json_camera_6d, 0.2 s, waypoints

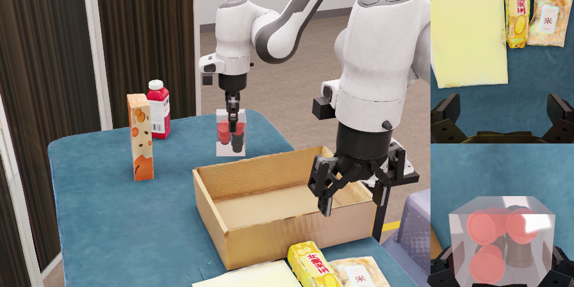R 46 -58 1405, 1 87 50, 0 -50 87, 76. L 213 96 800, 0 85 52, 96 -15 24, 85. Camera 810, 0 -86 -51
{"right": {"position": [0.046, -0.058, 1.405], "rotation": [-1.000, 0.007, 0.001, -0.003, -0.499, 0.867], "gripper": 0.076}, "left": {"position": [0.213, 0.096, 0.800], "rotation": [-0.279, -0.498, 0.821, 0.960, -0.147, 0.237], "gripper": 0.085}}

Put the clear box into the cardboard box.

{"right": {"position": [0.046, -0.059, 1.408], "rotation": [-1.000, 0.005, 0.000, -0.002, -0.511, 0.860], "gripper": 0.036}, "left": {"position": [0.213, 0.096, 0.800], "rotation": [-0.279, -0.498, 0.821, 0.960, -0.147, 0.237], "gripper": 0.085}}
